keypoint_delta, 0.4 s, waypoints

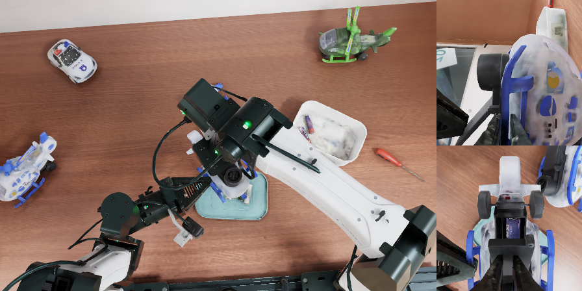R -4 680 221, -19 96 19, 80 3 61, 7. L -28 731 168, 90 4 44, -2 100 -4, 5. Camera 900, 0 95 32, 100 0 0

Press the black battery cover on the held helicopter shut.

R489516518508502492500502487 L500500500500495500500505499
